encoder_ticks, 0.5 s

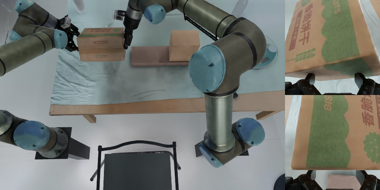R joints 118 -59 76 -106 -68 118, 492 76 166, -20 32 -93, 98 4 -19, 78. L joints 74 -83 117 -134 -121 -106, 491 311 161, 0 -53 -85, -100 2 -1, 78. Camera -157 -16 993, 39 1 -92, -1 -100 -1
3387,1373,2918,847,1275,3387,78,2895,1099,3381,524,675,842,78

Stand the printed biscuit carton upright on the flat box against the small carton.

3351,1403,2835,1018,1321,3341,78,2880,1136,3288,670,639,819,78
